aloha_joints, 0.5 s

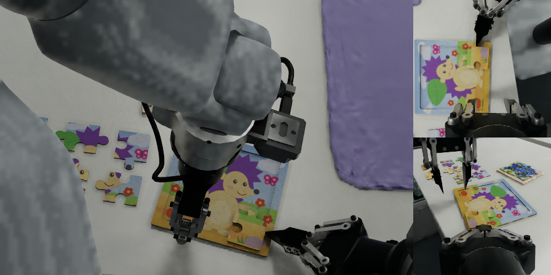R joints -35 34 -41 121 48 -22 12, 376 -1 13, 50 65 -57, 80 -60 0, 0. L joints -62 -78 121 -108 -68 27 29, 383 106 38, -3 4 -100, -96 27 4, 48. Camera 6 195 851, 52 -13 -85, -7 -99 11
[-1.088, -1.362, 2.120, -1.891, -1.183, 0.475, 0.512, 0.53, -0.619, 0.585, -0.713, 2.110, 0.832, -0.376, 0.202, 0.00]

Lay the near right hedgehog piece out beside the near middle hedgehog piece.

[-1.023, -1.460, 2.006, -1.815, -1.214, 0.523, 0.540, 0.52, -0.618, 0.585, -0.713, 2.110, 0.835, -0.384, 0.202, 0.00]
